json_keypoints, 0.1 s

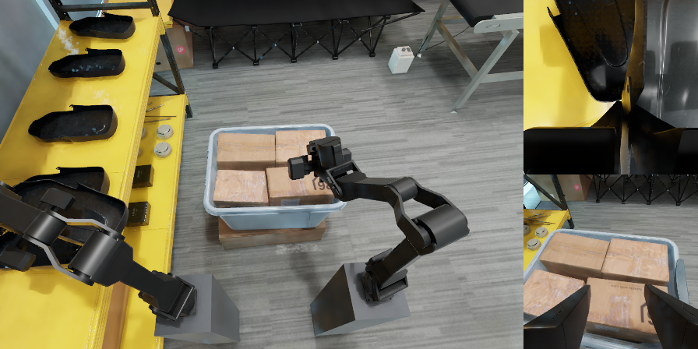R 389 -133 92, 79 17 -59, 17 -98 -6, 44. L 161 554 161, 10 15 -98, 93 -37 4, 3. Camera -125 36 860, 52 -1 -86, -7 -100 -3
{"right": {"points": [293.9, -153.1, 162.7, 383.6, -101.5, 94.0, 394.3, -164.3, 90.4]}, "left": {"points": [149.1, 535.3, 279.3, 172.0, 549.6, 161.8, 150.8, 558.1, 160.9]}}

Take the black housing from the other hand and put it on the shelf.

{"right": {"points": [293.9, -153.1, 162.6, 383.7, -101.8, 94.0, 394.2, -164.2, 90.4]}, "left": {"points": [89.7, 570.9, 279.5, 109.5, 586.7, 161.8, 90.3, 592.1, 161.0]}}
